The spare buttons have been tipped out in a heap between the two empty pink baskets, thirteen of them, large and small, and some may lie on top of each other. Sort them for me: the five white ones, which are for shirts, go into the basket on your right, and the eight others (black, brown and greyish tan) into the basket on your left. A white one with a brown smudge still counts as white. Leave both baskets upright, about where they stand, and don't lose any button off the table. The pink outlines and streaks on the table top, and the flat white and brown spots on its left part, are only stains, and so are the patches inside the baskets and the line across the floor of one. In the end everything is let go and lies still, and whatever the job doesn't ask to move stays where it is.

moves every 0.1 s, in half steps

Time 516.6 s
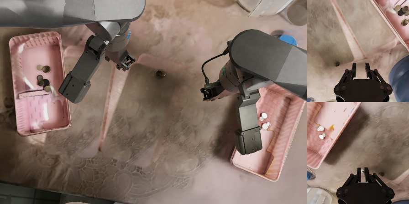C577 R555691292500600501404500473010e614595250 L497691311499600501425498566024e428593292

R621502433e589528376 L600502495498580498500
R611502438e573534373 L594506494498574498500
R601502443 L587512490498566498500
R576500455 L571516490496552500500
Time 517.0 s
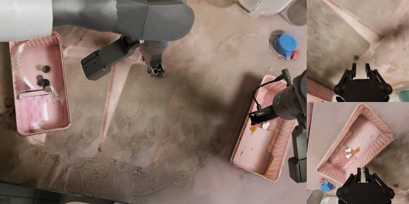C577 R578691280500600500404500472010e627600227 L515692310501600500465500594024e443598296

R561500464 L552514499500550504500e584458493
R530500481 L528508502500530504500e552476495
R508500495 L510502499500510502500
hold
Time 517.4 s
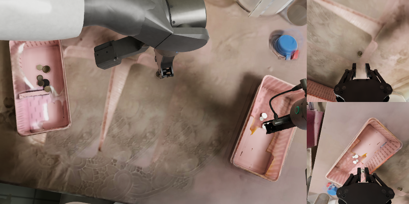C577 R583691276500600500404500473010e630602218 L520694311500600500481499598024e452594295

hold
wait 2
R500520500 L500520500
R500540500 L498540500
R500562496 L496558500
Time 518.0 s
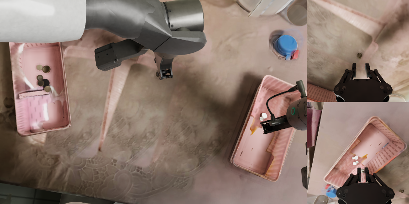C577 R583696277500600501404500473010e630603220 L520699311500600501481499598024e453596295

R500574496 L498566500e530512499
R499564492 L498560496e534502497
R501548492 L494546503
R502528496 L496530502
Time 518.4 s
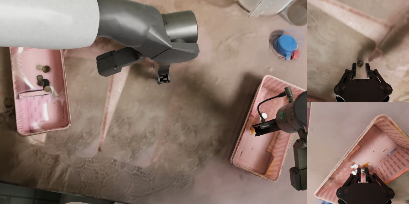C577 R583707277500600501404500473010e629606223 L520709311500600501481499598024e457598295

R500516496 L498522498
R500508498500500500524 L500514500
R500504498500500500524 L500508500
R502492498498500500516 L500506498500500500487e510494497
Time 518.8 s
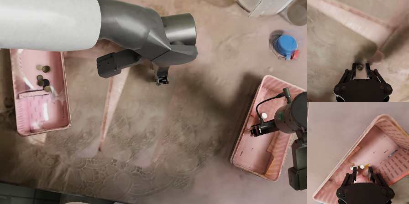C577 R583708277500600500404500472031e629606223 L520712311500600501481499598022e458600295

R502480496 L500504498500500500487e510494497
R502452502 L500500500500502502492
R500430502 L500500500500500500495
R501422506 L498492502500500500495
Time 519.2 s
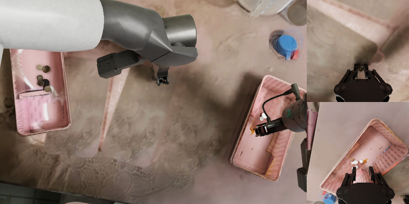C577 R583698276500600499404499473033e629604220 L520712311499600501481499598016e459598295

R500424504 L500486498498500500495
R500436504 L502460500500500500505
R500450504 L502440500
R502470502 L502428504
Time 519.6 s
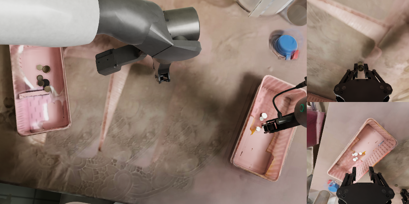C577 R583686276500600500404500472033e630600217 L520703311499600500481499598016e457593294

R502482502 L502428502
R502494500 L502448500
L502468500e509458487
Re498486500 L500486500e513470489
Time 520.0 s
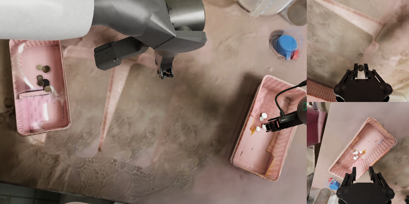C577 R583684277500600500404500472033e630600217 L520695310500600500481500598016e456586293

Re498486500 L499494506
hold
hold
hold
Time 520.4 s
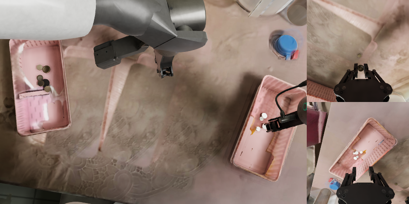C577 R583685277500600500404500472033e630598217 L520694311500600500481499598016e457585292

hold
hold
hold
hold
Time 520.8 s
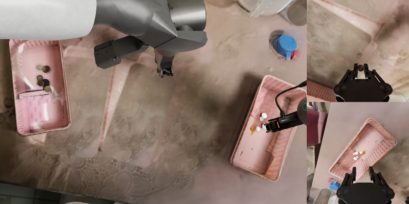C577 R583685276500600500404500473033e630598217 L520694311500600501481499598016e457584292

hold
L477494494500498500500
L455490490500494500500
L427486486500490500500
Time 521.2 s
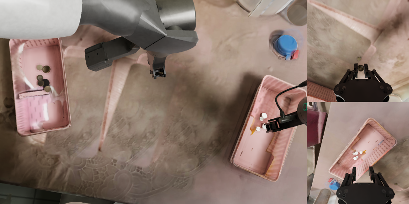C577 R583685277500600500404500473033e630598217 L514692309500600501478499598016e451582291

L410486482500486500500
L392490477500484500500
L381496474498484500500
L375500471498482500500
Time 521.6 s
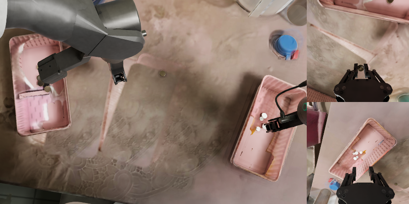C577 R583685277500600500404500473033e630598217 L492691305500600501468499595016e432578288

L373500471500482500500
L375498469498482500500e363524452
L379498471498482500500e356544440
L395502469498482498500
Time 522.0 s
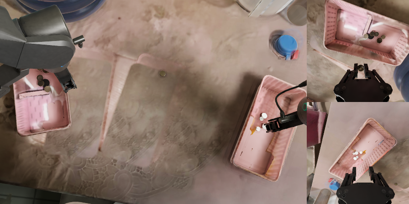C577 R583685277500600500404500473033e630598217 L467691301499600501456499590016e406581278

L405502472500484498500
L424500481500488498500
L440498481498490498500e428552440
L469518489e459552471
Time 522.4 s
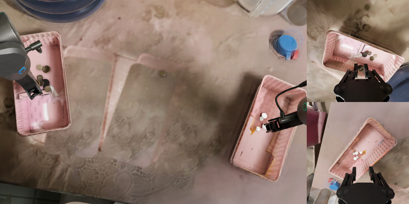C577 R583685277500600500404500473033e630598217 L452691297499600501449499586016e391588266

L495540494
L502560496
L500572496
L495564492e504542518
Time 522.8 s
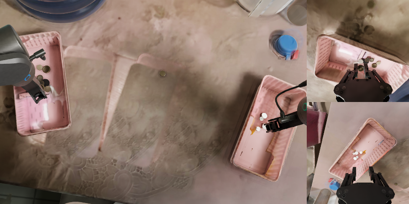C577 R583685277500600500404500473033e630598217 L452703297500600501449499586016e392594269

L495550492e499544510
L500528496
L502514498
L502504500500500500517
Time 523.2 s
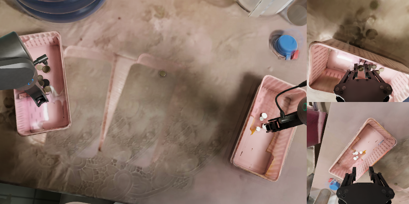C577 R583685277500600500404500473033e630598217 L451708297500600501449499586018e392598270

L500500500500500500517
L500500500500500500512
hold
hold
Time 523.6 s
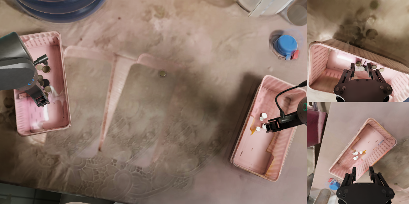C577 R583685277500600500404500473033e630598217 L452708297500600501449499586032e392598270

hold
hold
L500488498
L500478500
L502450502
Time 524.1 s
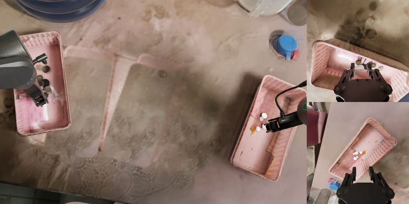C577 R583685277500600500404500473033e630598217 L451705297499600500449499586032e391597269

L502428500
L506430503e482490474
L504440504
L527462508502498498488
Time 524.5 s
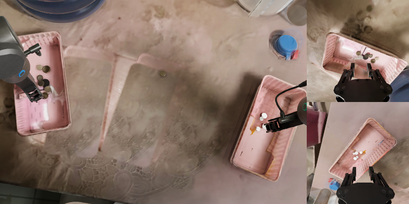C577 R583685277500600500404500473033e630598217 L453693297500600500448500585030e390594266

L547480512502496500488
L572492518502494502493
L590496522502492500500
L607500529502492502500
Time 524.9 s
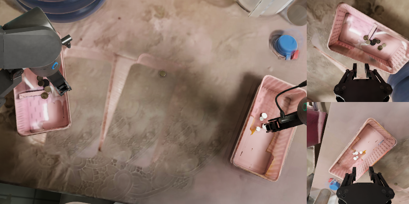C577 R583685277500600500404500473033e630598217 L469691300500600500443500582021e404587277

L619502528500490502500
L629500531502490502500e620496566
L631500531502490500500e619510552
L633502526500488498500
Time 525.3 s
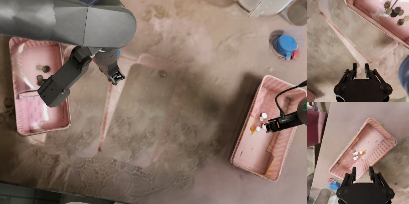C577 R583685277500600500404500473033e630598217 L495691305500600500435500576021e428585290

L627502529500488500500
L615508526502490500500
L607514525502490500500e592538516
L584516517500492500500e569544512
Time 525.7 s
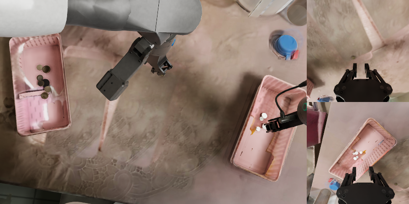C577 R583685277500600500404500473033e630598217 L517692311499600501430499571021e449588294

L567514510
L535508505
L512502501
hold
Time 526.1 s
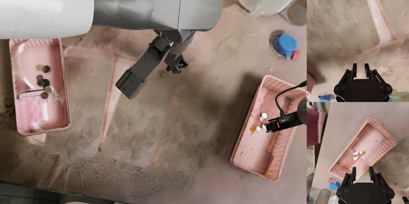C577 R583685277500600500404500473033e630598217 L523694312500600500429500570021e455592294

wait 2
L500522498
L500542498
L500560496
L500568496
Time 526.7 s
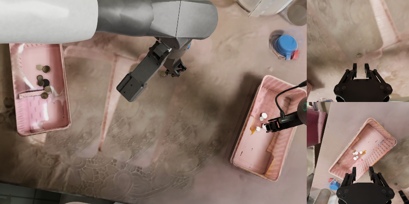C577 R583685277500600500404500473033e630598217 L524702312500600501429500571021e456598295

L500562496e497564506
L498550496e492560505
L501534494
L500522498
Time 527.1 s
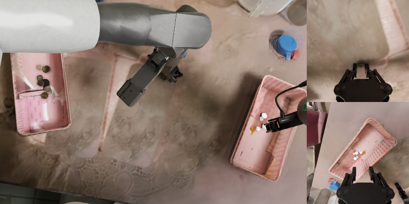C577 R583685277500600500404500473033e630598217 L523711311499600500429500571021e456607296

L500512502
L502508500
L502504500502498500488
L500504500502498500488e494516501
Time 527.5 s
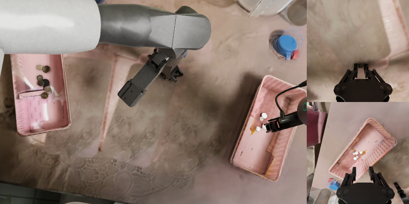C577 R583685277500600500404500473033e630598217 L524712312500600501428499570016e456608296

L498504498500500500492e494516501
L500502496
L500494496
L498488498
